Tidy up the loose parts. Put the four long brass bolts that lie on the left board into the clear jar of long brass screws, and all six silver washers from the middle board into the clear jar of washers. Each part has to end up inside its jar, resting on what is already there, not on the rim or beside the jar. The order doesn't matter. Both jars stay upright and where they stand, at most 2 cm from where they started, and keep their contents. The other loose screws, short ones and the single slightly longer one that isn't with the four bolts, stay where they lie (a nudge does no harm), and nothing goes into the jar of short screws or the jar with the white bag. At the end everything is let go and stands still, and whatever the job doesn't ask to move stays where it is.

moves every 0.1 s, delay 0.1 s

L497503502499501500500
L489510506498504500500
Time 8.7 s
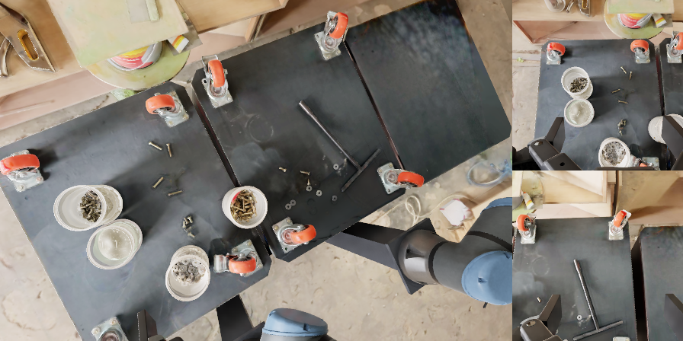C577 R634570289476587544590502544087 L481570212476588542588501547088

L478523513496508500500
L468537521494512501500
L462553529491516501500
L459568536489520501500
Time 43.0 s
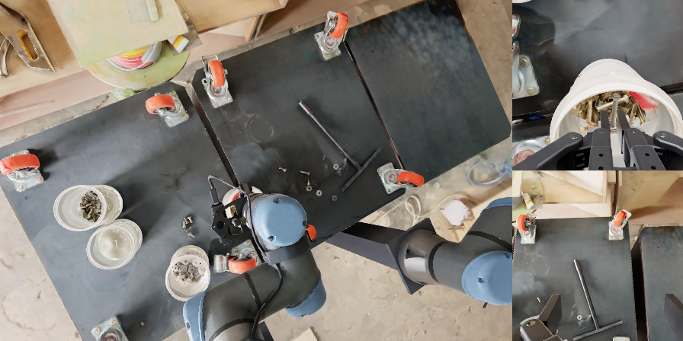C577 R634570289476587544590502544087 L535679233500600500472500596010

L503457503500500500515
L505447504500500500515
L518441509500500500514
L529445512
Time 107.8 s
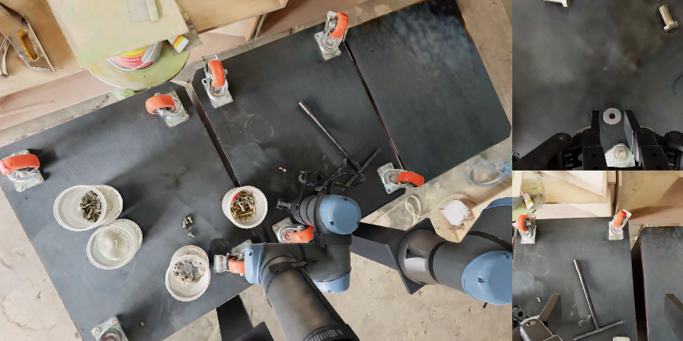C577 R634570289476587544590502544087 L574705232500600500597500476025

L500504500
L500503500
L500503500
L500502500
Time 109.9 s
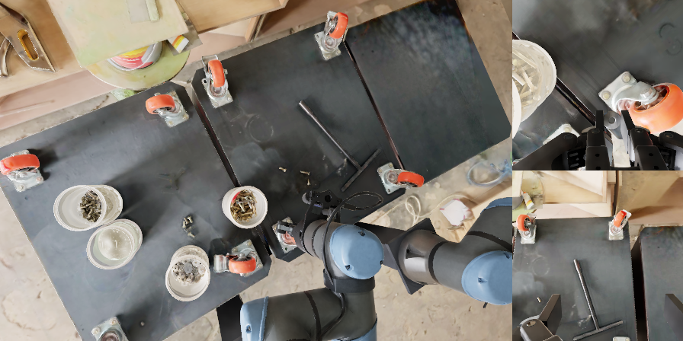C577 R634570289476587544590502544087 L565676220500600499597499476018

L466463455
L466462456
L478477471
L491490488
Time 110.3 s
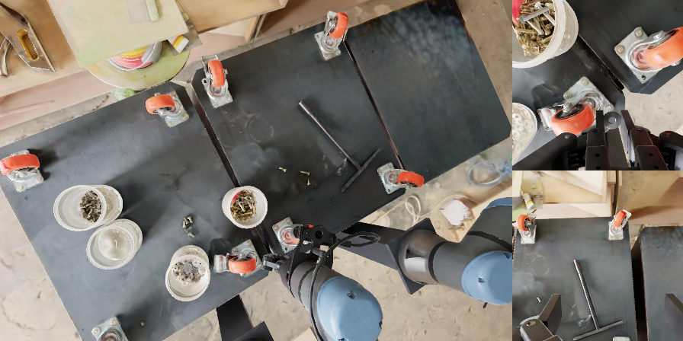C577 R634570289476587544590502544087 L552660203500600500597499476018

hold
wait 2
L496501500
L485502503
L468504505
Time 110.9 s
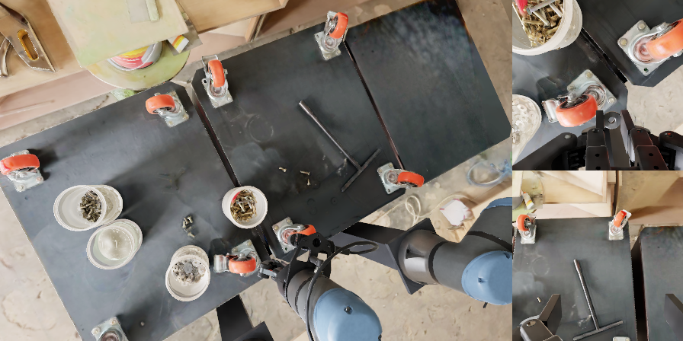C577 R634570289476587544590502544087 L550659201500600500597500476018

L453505506
L441506503
L434507498
L430508491
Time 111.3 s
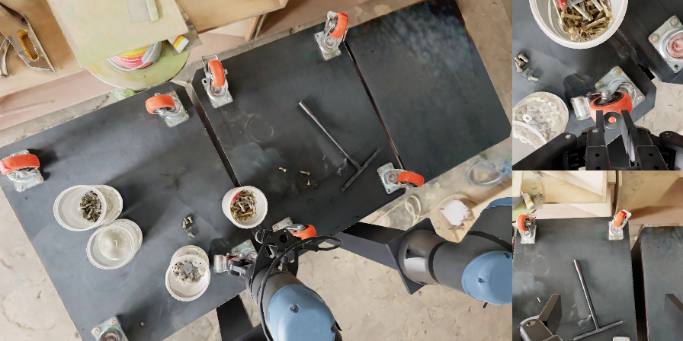C577 R634570289476587544590502544087 L532661203500600500597500476018

L432508485
L437507480
L446506479
L459505480
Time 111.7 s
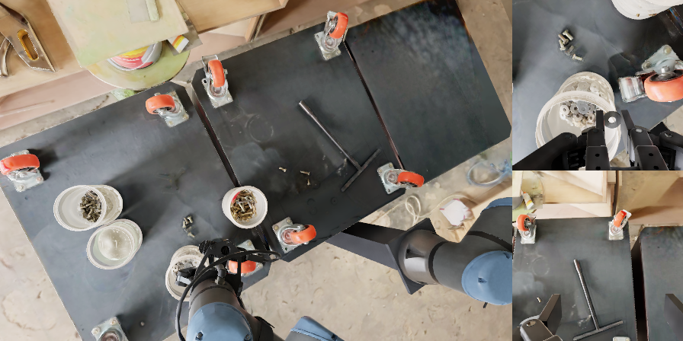C577 R634570289476587544590502544087 L508663197500600500597500476018

L475503486
L490502493
L498501498
hold
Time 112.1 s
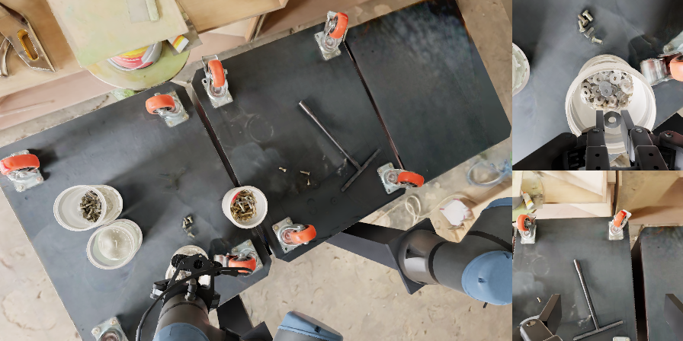C577 R634570289476587544590502544087 L499664193500600500597500476018

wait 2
L500506500
L500512500
L500517500
L501517500
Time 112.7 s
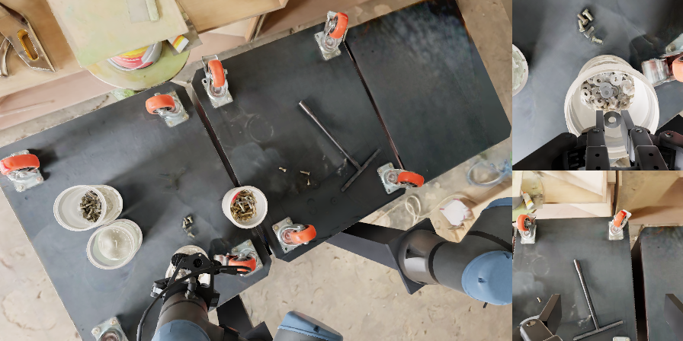C577 R634570289476587544590502544087 L499667193500600500597500476018

L501515500
L501514500
L500515500
L500517500
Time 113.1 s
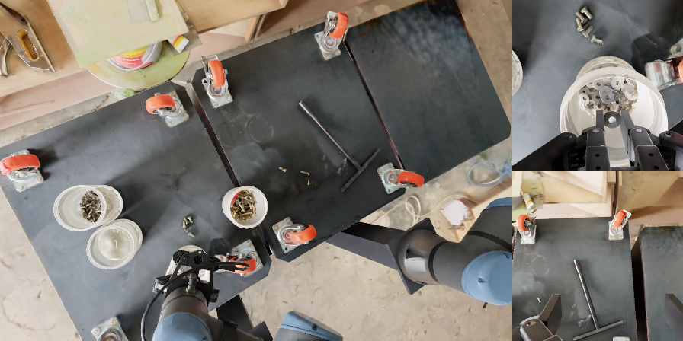C577 R634570289476587544590502544087 L500672193500600500597500476018

L500517500
L500515500
L500508500500500500514
L501503500
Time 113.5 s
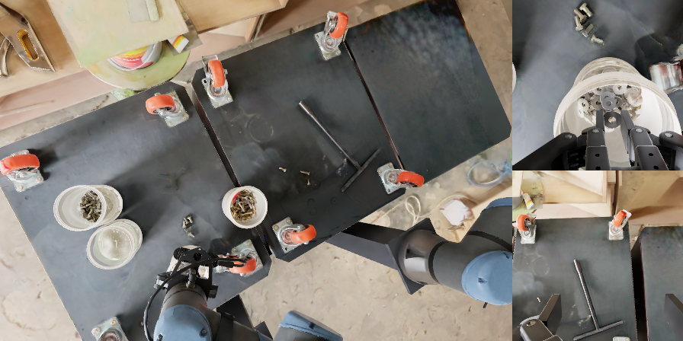C577 R634570289476587544590502544087 L499678193500600500597500476018

L500499500
L500499500500500500494
L500488500500500500488
L500476500501500500489
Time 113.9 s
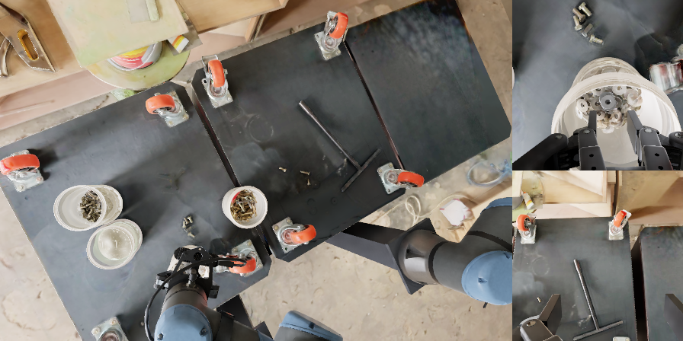C577 R634570289476587544590502544087 L500678193500600499597499476030

L499457500501500501516
L499446500500500501517
L498439501500500501540
L499441501500500500540
